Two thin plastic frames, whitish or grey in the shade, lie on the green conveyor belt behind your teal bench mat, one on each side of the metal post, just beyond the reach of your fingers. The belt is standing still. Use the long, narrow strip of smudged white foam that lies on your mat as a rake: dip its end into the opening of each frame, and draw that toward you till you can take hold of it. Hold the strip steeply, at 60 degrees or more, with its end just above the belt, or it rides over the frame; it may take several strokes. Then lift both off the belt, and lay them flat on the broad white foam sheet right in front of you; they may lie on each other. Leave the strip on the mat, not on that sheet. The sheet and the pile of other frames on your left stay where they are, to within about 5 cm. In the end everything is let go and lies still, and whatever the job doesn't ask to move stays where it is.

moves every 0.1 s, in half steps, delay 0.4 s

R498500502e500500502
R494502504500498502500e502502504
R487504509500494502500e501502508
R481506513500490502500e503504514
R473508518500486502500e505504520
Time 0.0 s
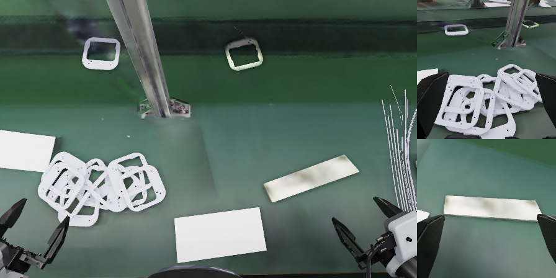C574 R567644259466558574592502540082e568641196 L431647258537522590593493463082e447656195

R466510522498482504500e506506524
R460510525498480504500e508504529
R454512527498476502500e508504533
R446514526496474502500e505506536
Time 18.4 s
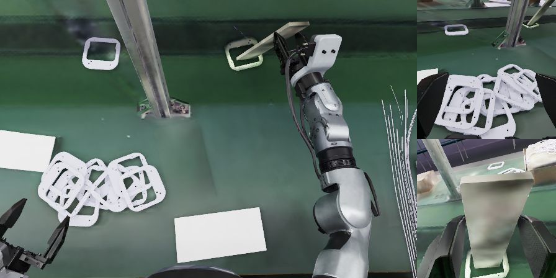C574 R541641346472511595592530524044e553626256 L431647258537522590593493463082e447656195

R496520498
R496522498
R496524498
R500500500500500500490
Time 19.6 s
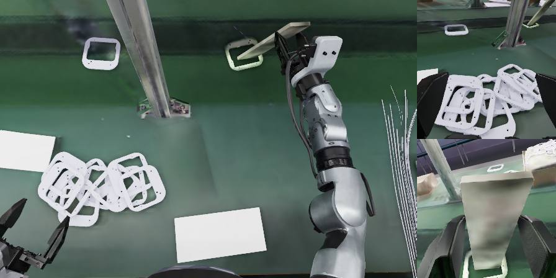C574 R542642347472509596592530524044e552626257 L431647258537522590593493463082e447656195

R498506500
R498504500
hold
hold
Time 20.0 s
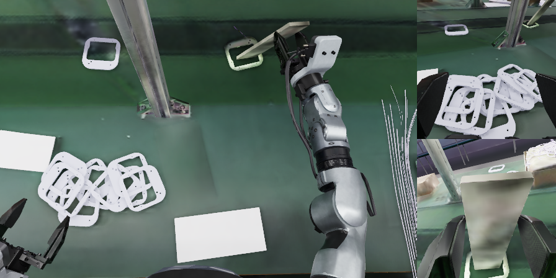C574 R541642347472509595592530525044e552626257 L431647258537522590593493463082e447656195

hold
R501502488
R504504476500504500490
R500502468
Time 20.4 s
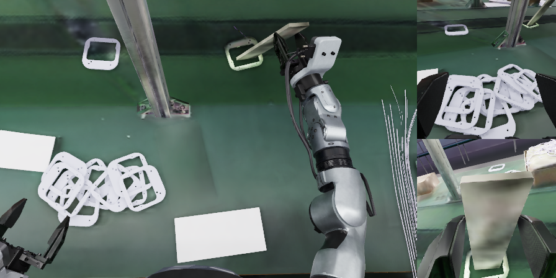C574 R541642346471509595592530525044e554627256 L431647258537522590593493463082e447656195

R502502468500506502490
R502500466
R502500466500504502490
R504498470500504502490
R504498470500506504490
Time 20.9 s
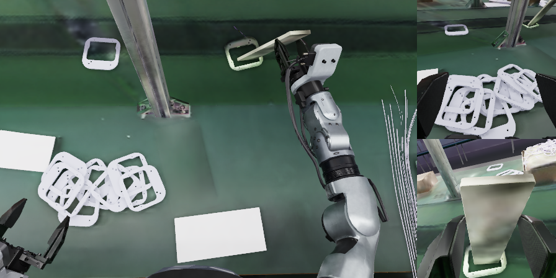C574 R542642343473509596593528523044e558628253 L431647258537522590593493463082e447656195

R506498468500506504490
R506498466500506502490
R508498467
R510496467502506502490
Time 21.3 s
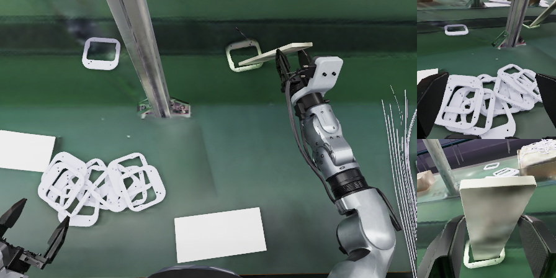C574 R542643337476509597594528521044e564629248 L431647258537522590593493463082e447656195

R510496467502506502490
R510496473502506502490
R510494473502506502490
R512494471502506502490
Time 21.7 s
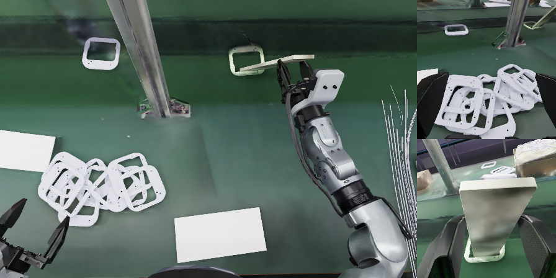C574 R543644330479510597594528518045e569630242 L431647258537522590593493463082e447656195

R510494467502506502490
R510494467502506502490
R510492467502508500490
R512492467504508500490
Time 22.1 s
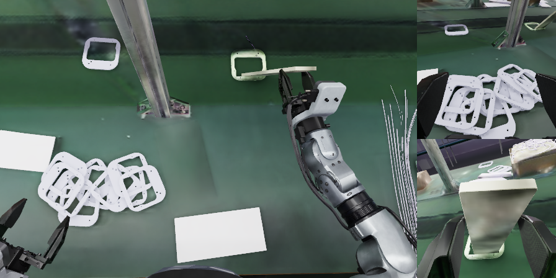C574 R544644326481510598595529515045e571630239 L431647258537522590593493463082e447656195

R512490473504506500490
R512490473
R512490471
R512490469
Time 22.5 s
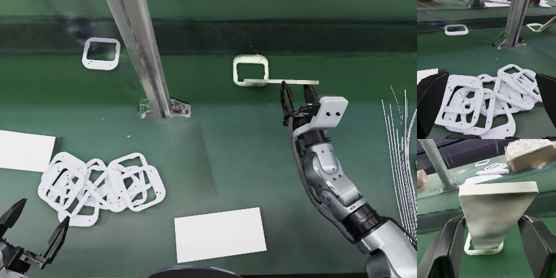C574 R545645319485511598595529511045e574629234 L431647258537522590593493463082e447656195

R512490469
R512488469504504500490
R512488467
R510488475
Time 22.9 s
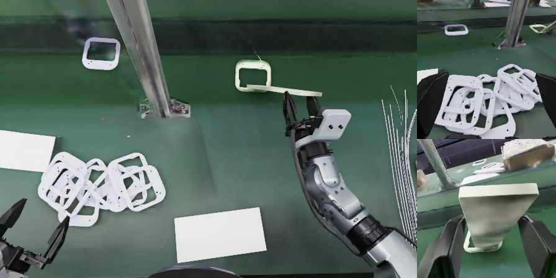C574 R546646314486511598595529510044e576628230 L431647258537522590593493463082e447656195

R507474490
R506460502
R506428504
R504402502
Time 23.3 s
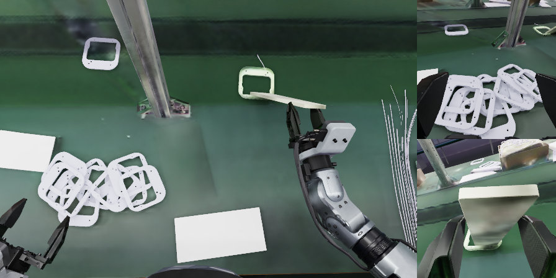C574 R548646308488511599595529508044e578626227 L431647258537522590593493463082e447656195

R500426500
R498464500
R502486500
R504486502
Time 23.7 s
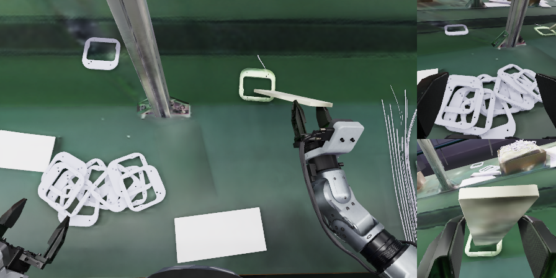C574 R549638309488510599596528508044e579622226 L431647258537522590593493463082e447656195

R502486502
R504486502
R504490500
R502494500
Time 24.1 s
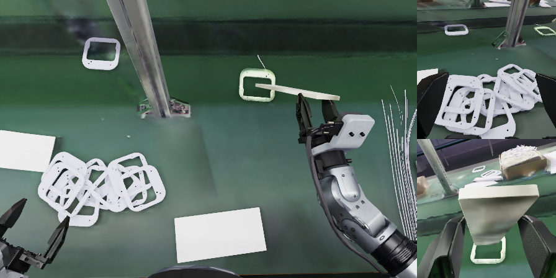C574 R548633309488511599595529508044e580617226 L431647258537522590593493463082e447656195

hold
hold
hold
hold
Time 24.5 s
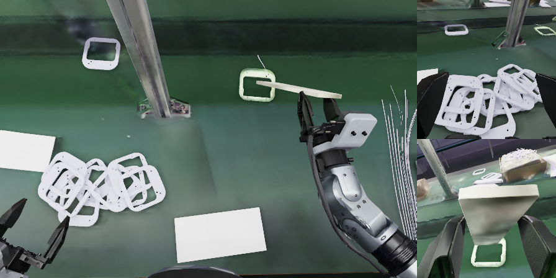C574 R549631309488509599595529508044e580617226 L431647258537522590593493463082e447656195

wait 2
R490498499500494496490e500498502
R460488499503478490490e499490508
R422480497501456480490e497480516
R391476486500438470490e494470522
R382488470497430462490e494464522
R389500454491428459490e493460518
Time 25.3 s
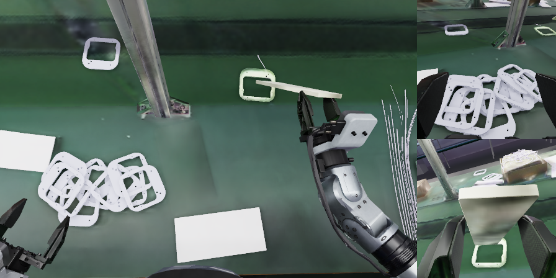C574 R547630309486509599595528511044e580616226 L431647258537522590593493463082e447656195

R408512443487434459490e493460512
R434518441485444463490e493464508
R457522449484456469490e496472504
R478522464485472479490e496482502
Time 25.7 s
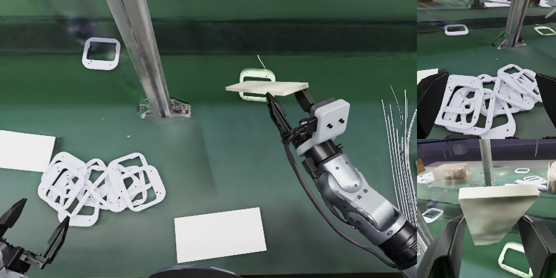C574 R529624306452511587588511546044e579611229 L431647258537522590593493463082e447656195

R491516483491488489490e498492502
R500512496494498496490
R502506500
hold
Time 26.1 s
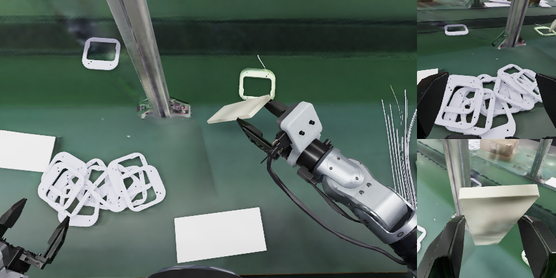C574 R516624297430528566568498573044e578605231 L431647258537522590593493463082e447656195

hold
hold
hold
hold
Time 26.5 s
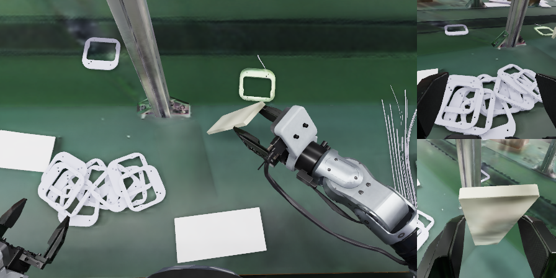C574 R516626295429532562565498576044e578604231 L431647258537522590593493463082e447656195

hold
R477496488500490500490e497504510
R421490452500462498490e490510533
R359486400503428490490e476512560
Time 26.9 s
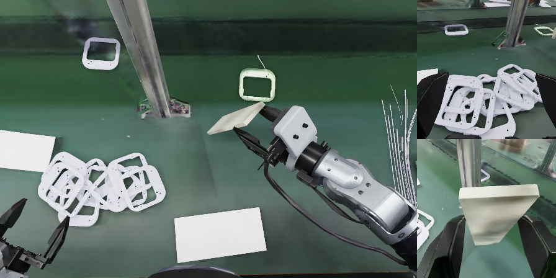C574 R516626295429533562565498576044e578604231 L431647258537522590593493463082e447656195

R334488348510404477490e458506581
R358508324515400463490e446494582
R405526335519412457490e443486570
R454526386516442467490e457486545
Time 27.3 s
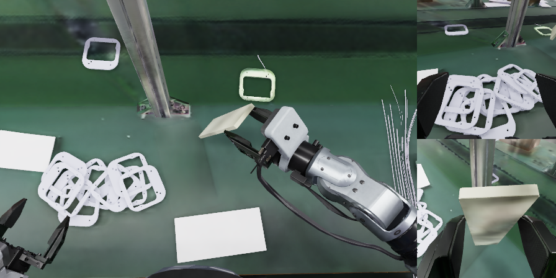C574 R507624291421532553555498584044e576604235 L431647258537522590593493463082e447656195

R488522447509474481490e481494519
R499510484503492492490
R498504496
hold
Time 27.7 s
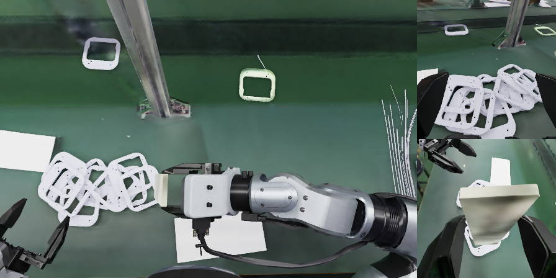C574 R482623260412547502493483598044e568604248 L431647258537522590593493463082e447656195

hold
hold
L504496504502502500500e496500504
L513482515506510500500e487500511
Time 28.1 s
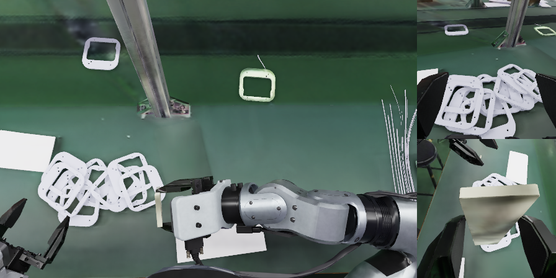C574 R482625258414550500490483598044e566603250 L431647258537522590593493463082e447656195

L530462530512522499500e472498524
L549444540518536499500e459494539
L567432543520546499500e450490549
L582422538520554501500e444482558
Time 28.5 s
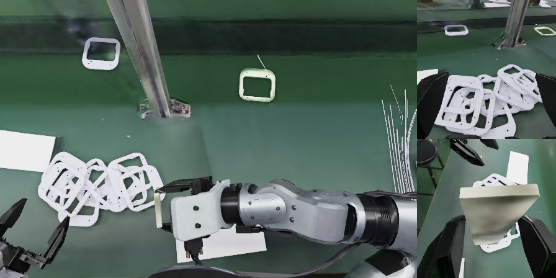C574 R482625258414550499489482598044e566603250 L431646259538522590593494463082e446655196

L594418529518560503500e441472566
L601420513514564507500e441460570
L602428497507566513500e443448570
L599440483503562518500e447438566
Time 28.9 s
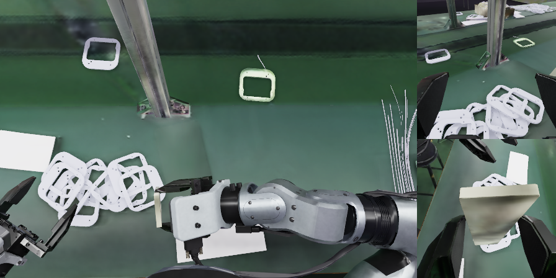C574 R482625258414550499489482598044e566603250 L441633266560512579580503439082e438653204

L590452472496556522500e456430559
L579466463492550526500e462426551
L565478458488542529500e471424542
L549488459486532529500e478426531
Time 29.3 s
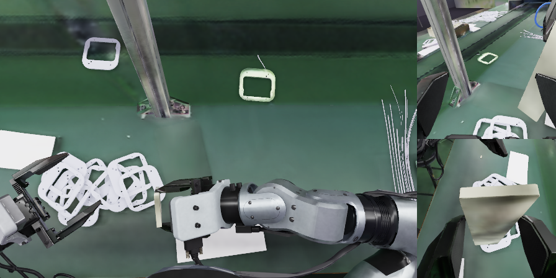C574 R482625258414550499489482598044e566603250 L457621268582513555554515417082e428646215

L537494462486524527500e484432521
L524496468488516523500e489444511
L516498477491510517500e493456508
L507498486493504510500e498472504
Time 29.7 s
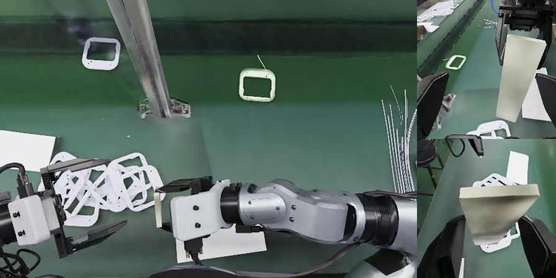C574 R482625258414550499489482598044e566603250 L471615261591531529523520405082e421633224

L502496496e500488502
L500494500
L498492502
L498492504
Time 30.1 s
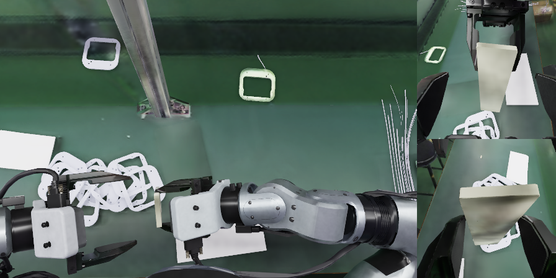C574 R482625258414550499489482598044e566603250 L475615256587547517510517402082e419623226

L498492504
L498492504
L498494504
L498496502
